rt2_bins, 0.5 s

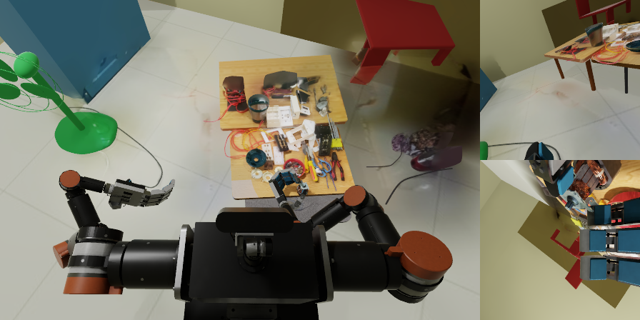R 410 -239 87, 42 -90 14, -90 -43 -3, 20, tips -99 -64 137, -98 -109 134, -62 -109 119, -38 -126 117. L 394 491 160, 94 3 -35, 3 -100 -1, 145, tips -104 35 147, -157 205 127, -127 222 126, -95 235 127. Camera -127 14 1303, 49 3 -87, 1 -100 -2

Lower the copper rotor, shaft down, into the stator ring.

0 128 128 123 128 128 128 220 128 128 128 128 128 128 128 128 128 128 128 128 128 128 128 128 128 128 1 128 128 128 128 128 128 128 128 128 128 128 128
